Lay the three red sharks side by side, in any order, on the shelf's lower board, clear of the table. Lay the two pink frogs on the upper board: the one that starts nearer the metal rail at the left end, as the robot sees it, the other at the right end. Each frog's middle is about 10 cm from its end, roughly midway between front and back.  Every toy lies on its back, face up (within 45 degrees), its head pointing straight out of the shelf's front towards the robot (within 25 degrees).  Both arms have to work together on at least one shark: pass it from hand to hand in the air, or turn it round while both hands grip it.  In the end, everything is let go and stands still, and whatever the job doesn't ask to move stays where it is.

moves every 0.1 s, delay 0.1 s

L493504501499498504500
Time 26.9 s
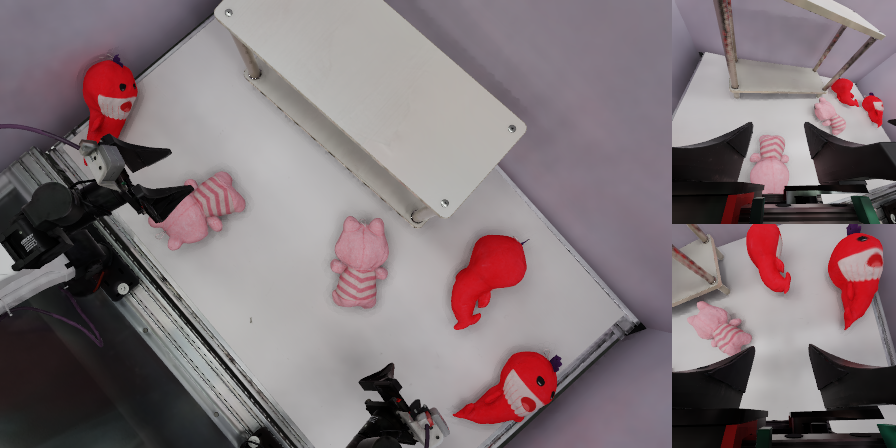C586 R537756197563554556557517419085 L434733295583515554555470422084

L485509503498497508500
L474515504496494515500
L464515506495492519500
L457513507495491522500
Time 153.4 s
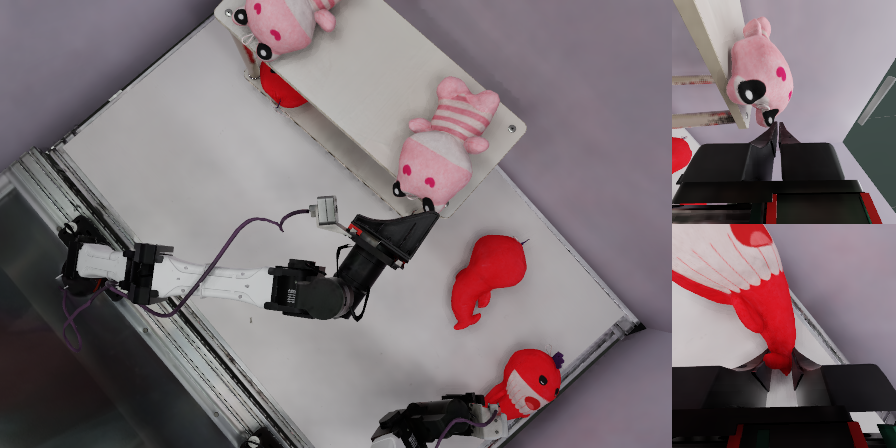C586 R580790174585551491504477403026 L539697274557487581489401492004

L506514512500502503500
L506514514500501504500
L505514515500501504500
L504513515500501504500
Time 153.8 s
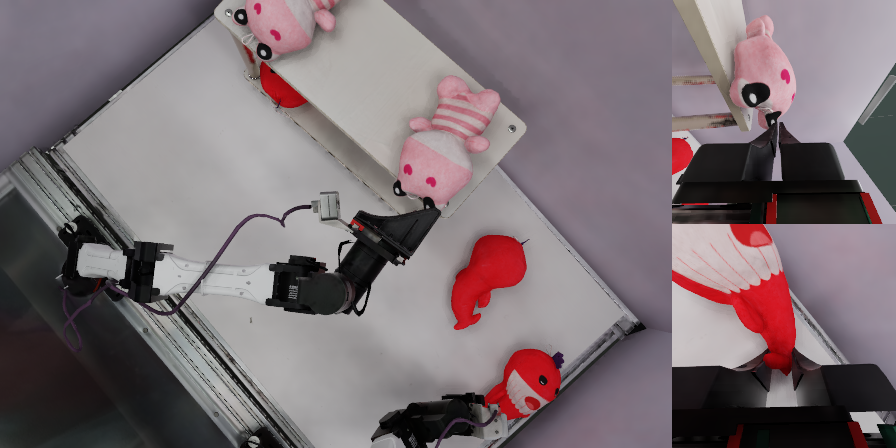C586 R580790174585551491504477403026 L540697275557487581489401492004

L504512514500500504500
L503513512500500504500
L503512510500500504500
L503512508500500503500
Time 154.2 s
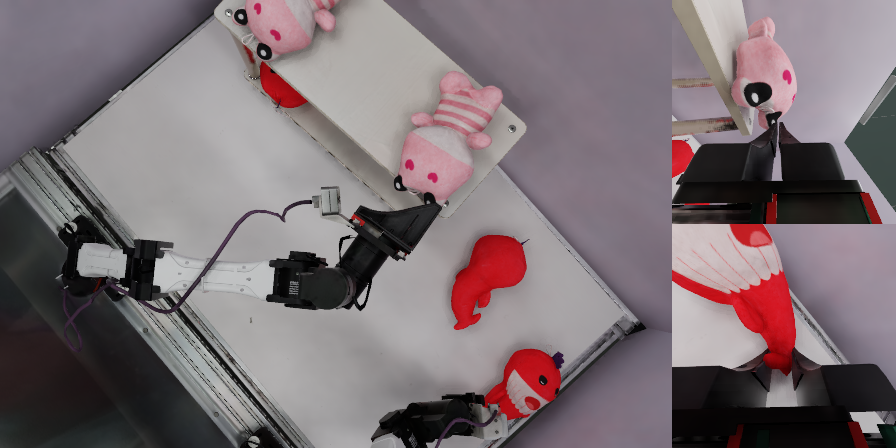C586 R580790174585551491504477403026 L540697277557487581489401492004

L503512508500500503500
L503512508500500503500
L503511508500500503500
L503512508500500503500
L503511508500500503500
L503511507500500503500
L502510506
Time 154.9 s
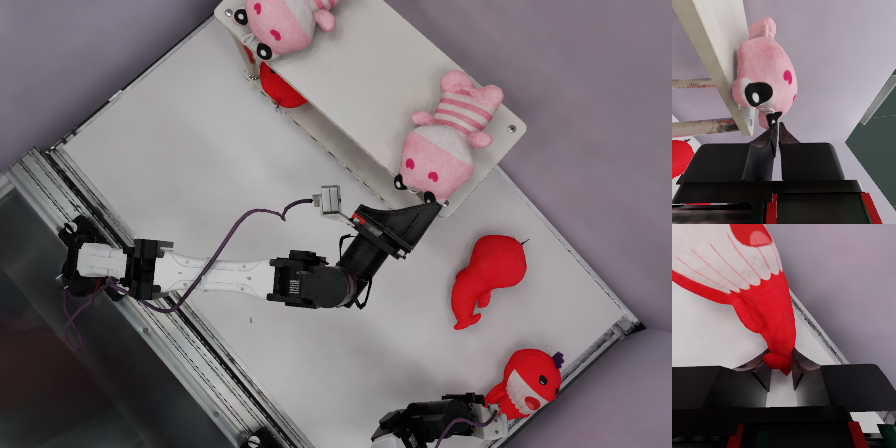C586 R580790174585551491504477403026 L540698277558487581490401492004

L502510506
L502510506
L502510506
L502509506
L502508506
L501505505
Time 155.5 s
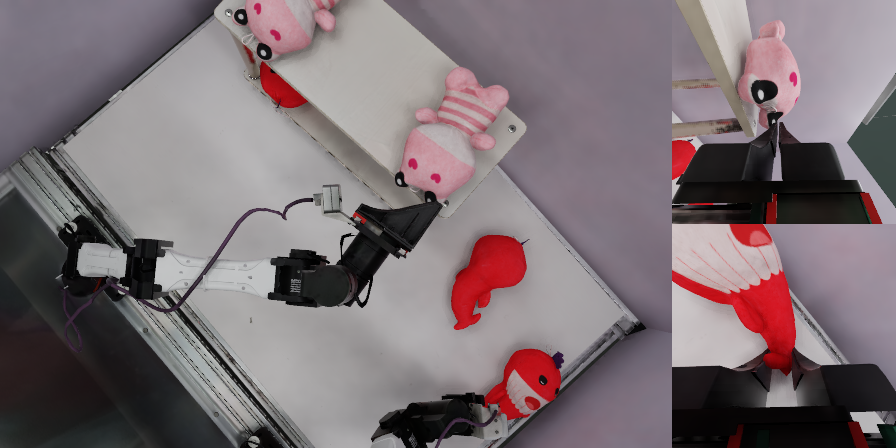C586 R580790174585551491504477403026 L541699278558488581491401492004

L501504504
L501504503
L501504503
L501504503
L501504503
L501504503
L501503503
L501503502
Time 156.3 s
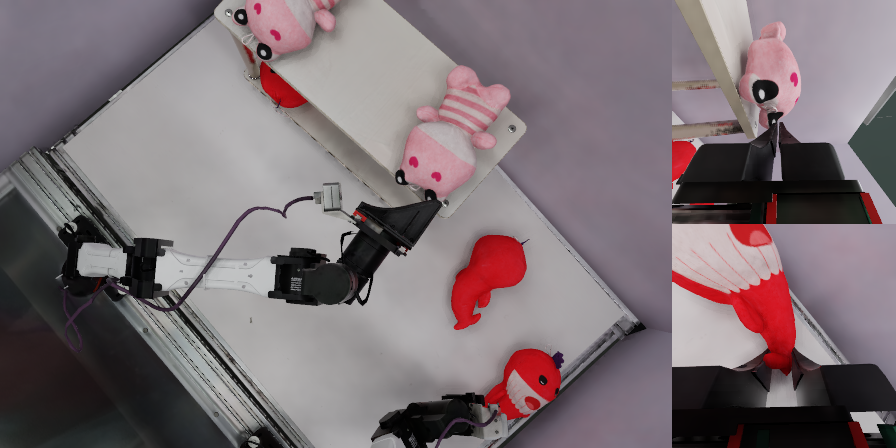C586 R580790174585551491504477403025 L541699278558488581491401492004

L500503501
hold
hold
hold
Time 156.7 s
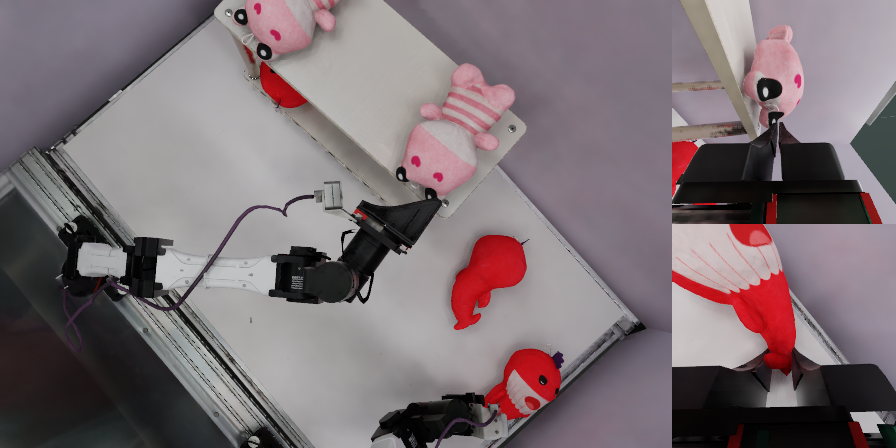C586 R580790174585551491504477403025 L541701279558489581493401492004

L499497499
L499497499
R500487500 L498493487
R500474500 L497488474
R498460502499498499490 L495485460500502500500
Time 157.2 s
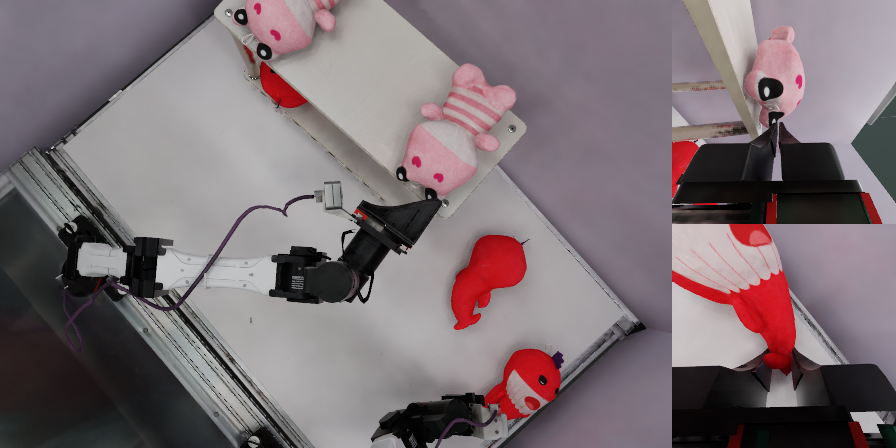C586 R579789173585552491504477403025 L541701279558489581493401492004

R498450505500496498490 L492481451500503501500
R500458506500496498490 L493483453501504501500
R492466513499489498490 L488484461502509505540
R483474520497482498490 L481482474503513507540
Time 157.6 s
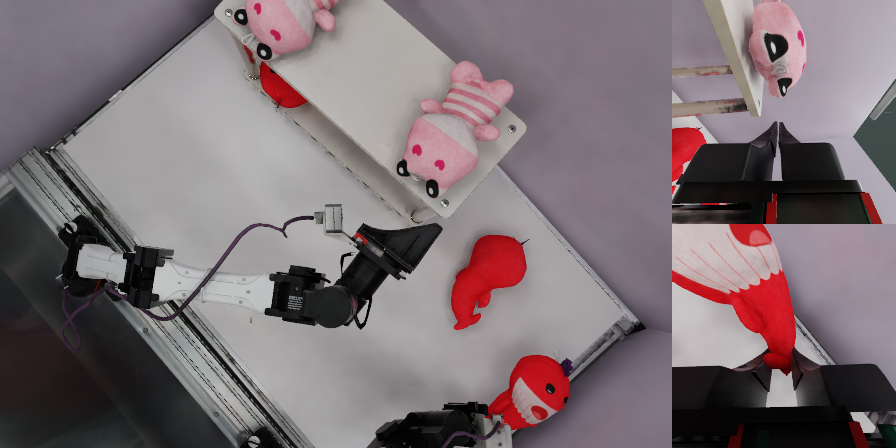C586 R579775173588547493504478403025 L541702265562491578497400492014

R475481527496475497490 L475483483504518510540
R469486532496471496490 L472479486503522509540
R468492534496469495490 L473481490503525507537
R471493536497469493490 L476491493503526509523
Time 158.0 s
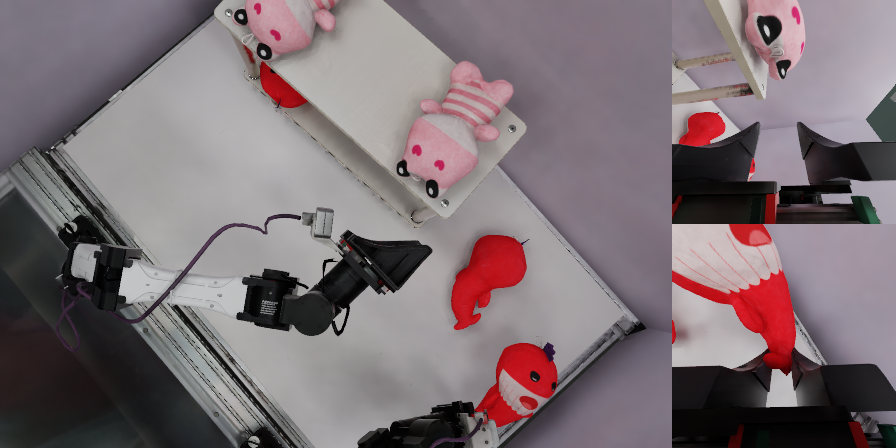C586 R570769178589544509523474406025 L533700262576498565508401488080

R473491538498468491490 L478502494503527510500
R473488539499468490490 L480507491504528512500
R473487540500468489490 L478509489504529512500
R472486540500468489490 L476506487505529511500
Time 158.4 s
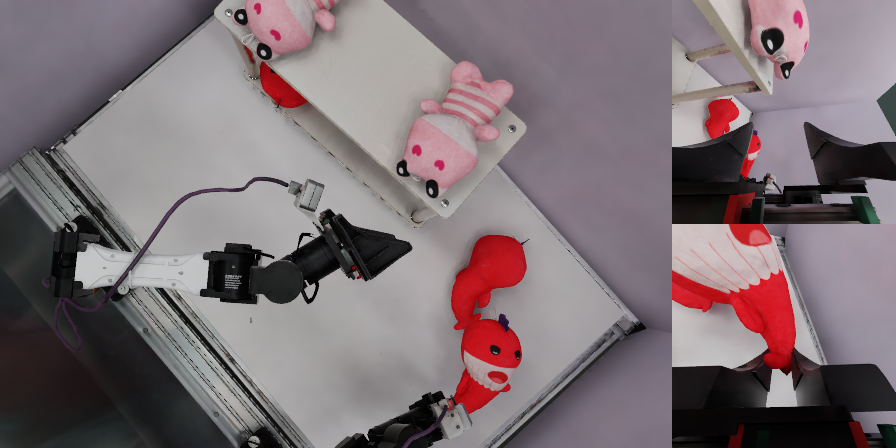C586 R561767185586539531544469416025 L526704264588509546518403484083

R471487540500468488490 L474505488506529511500
R470488539500467488490 L473504488506529510500
R469489539500467488490 L472505488506530510500
R468489539500467488490 L471508488506530510500
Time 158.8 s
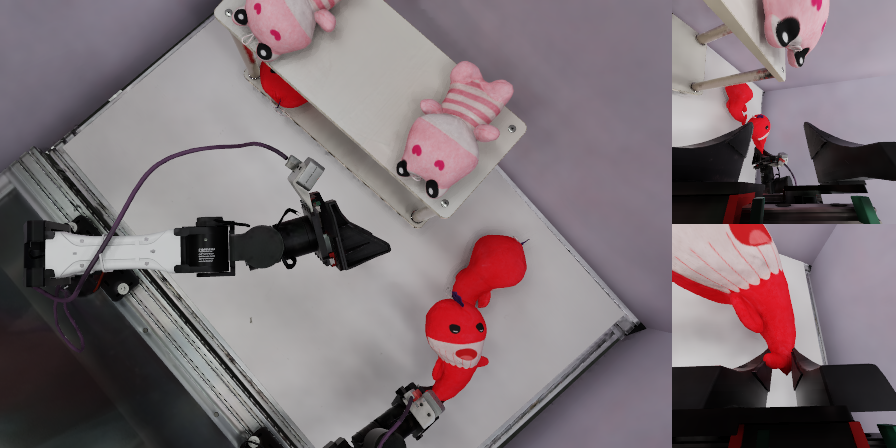C586 R553765192579533552562463430025 L518708264595520523526406476083

R466488539501467488490 L470510488506530510500
R464488539501467488490 L469511488506531510500
R463488538501467488490 L468512488506531509500
R463489538500467488490 L467512488506532509500
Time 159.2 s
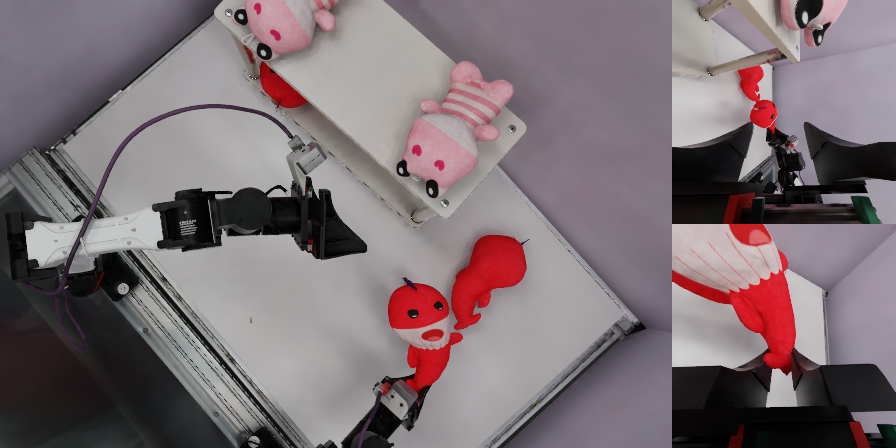C586 R545763200565527571574457448025 L510714265595532500531411467083

R462490537500467488490 L465512488506532508500
R460491536500467488490 L464510487506532507500
R459493534500467488490 L464507488506532505500
R458492533501467488490 L464504489505533504500
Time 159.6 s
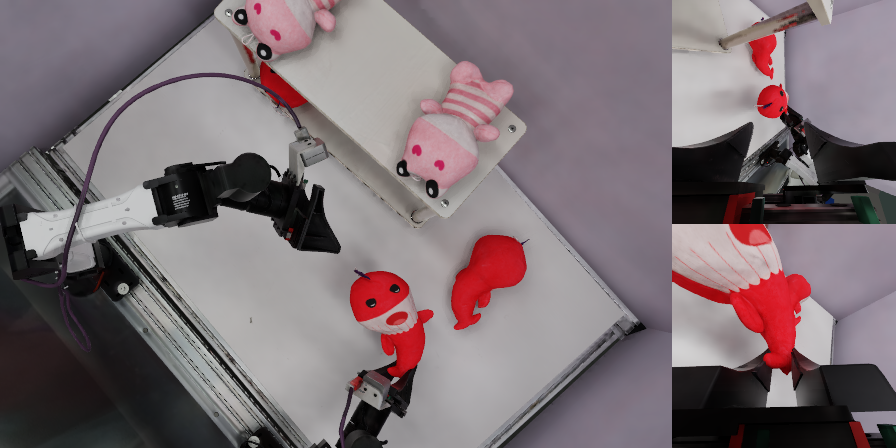C586 R536761208547522585580449470025 L499722265586545476533415458083

R458493533501467488490 L465506490505533503500
R457494532501467488490 L466512491504533504500
R456496531500467489490 L465523491503534506500
R456498530500467489490 L464527491502534507500
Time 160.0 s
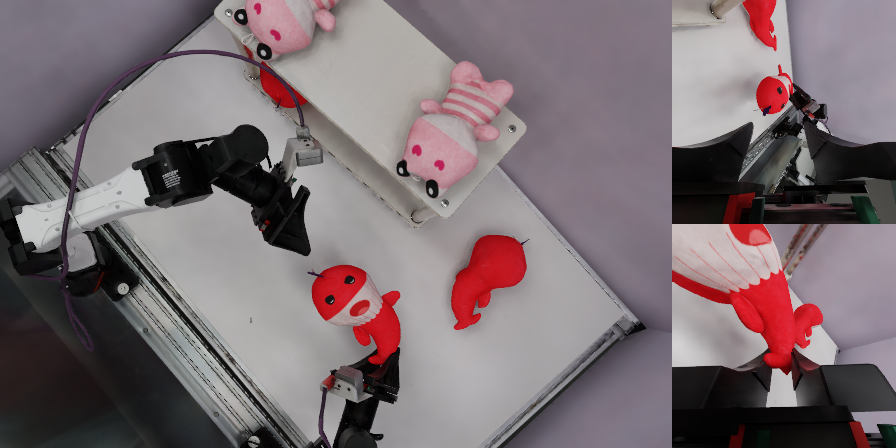C586 R526758216525518595579440490025 L489725265574551456525418448083

R457498530500467489490 L462528490501534506500
R458496531501467489490 L461527489500533505500
R459492531502467489490 L464525486499530504500
R461488531503467488490 L469522485498527503500
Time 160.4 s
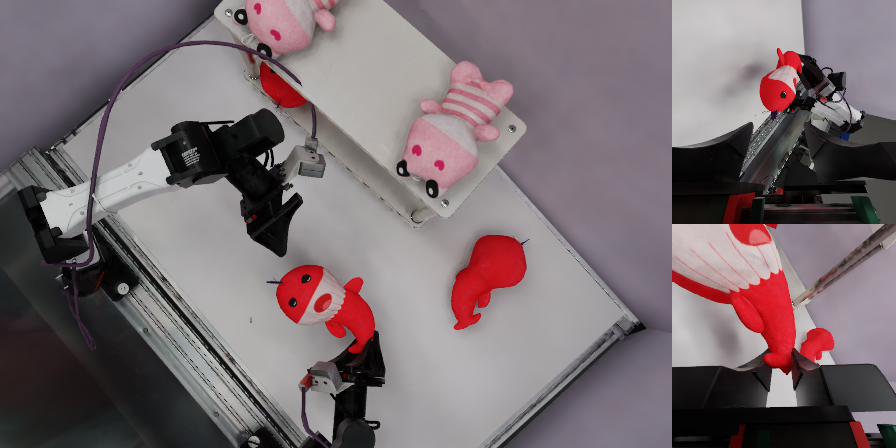C586 R516760222501519598573433512025 L479734264554557439518421442083

R469490524503474491490 L479514487498520501500
R471494520502476493490 L488510487498516499500
R472499517501479495490 L495507486498512497500
R472500517500479496490 L499506485498510497500
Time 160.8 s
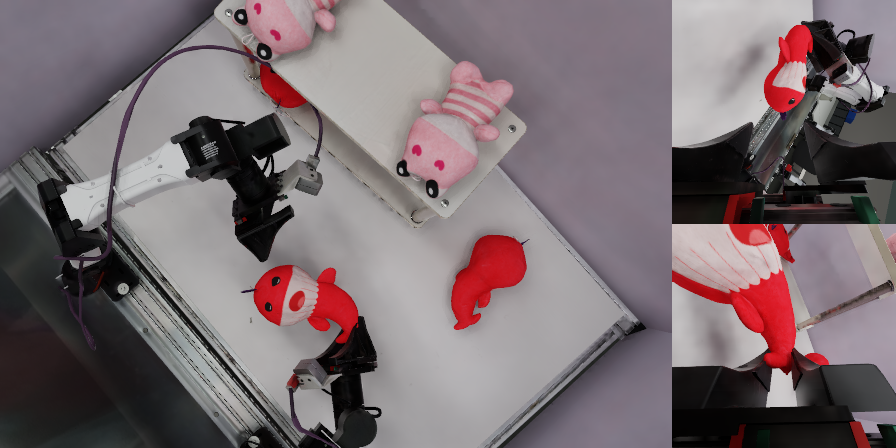C586 R509756228484516597562425523025 L473739262542559431512421440083

R475501515499481497490 L502506485497509497500
R478503513499483498490 L504508485497507498500
R480504511499485499490 L505509483496506499500
R481506510498486500490 L506510482496505500500
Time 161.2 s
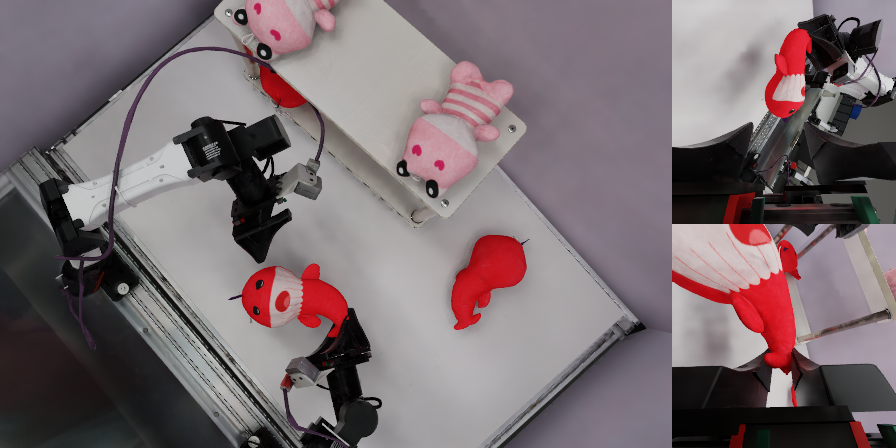C586 R505755231474516595555422529025 L472740261541559430509421439083

R481505510498487500490 L508509482497504499500
R482504510498487500490 L510507484497503498500
R482504509498487501490 L510506485497503498500
R485506507498489502490 L509503487497502498500
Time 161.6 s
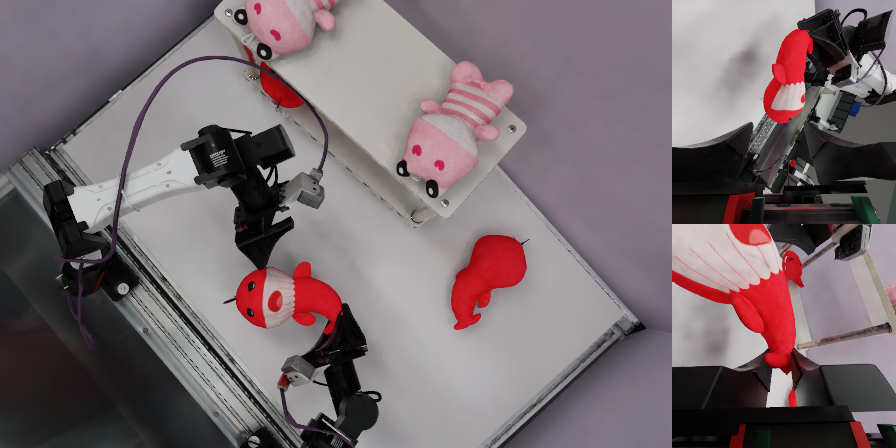C586 R503755233468517593550420532025 L473743258539559429509421439083

R487506505498491503490 L508501489497502498500
R488506504498492503490 L506500490497502498500
R489505504498493503490 L505499491498503498500
R489505504498493503490 L505499491498503498500
